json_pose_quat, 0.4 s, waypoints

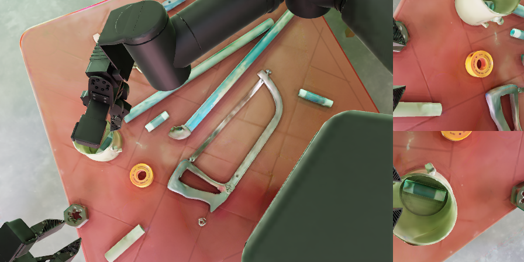R 478 36 136, 12 27 -95, 86 45 23, 29. L 352 254 146, -2 -50 -86, -100 3 0, 46. Camera 169 61 836, 18 -21 -96, -75 -66 0
{"right": {"position": [0.478, 0.036, 0.136], "rotation": [0.021, -0.503, -0.851, -0.149], "gripper": 0.029}, "left": {"position": [0.352, 0.254, 0.146], "rotation": [0.188, 0.672, -0.693, 0.181], "gripper": 0.046}}

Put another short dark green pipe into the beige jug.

{"right": {"position": [0.445, -0.041, 0.096], "rotation": [0.128, -0.635, -0.733, -0.208], "gripper": 0.036}, "left": {"rotation": [0.187, 0.672, -0.693, 0.181]}}
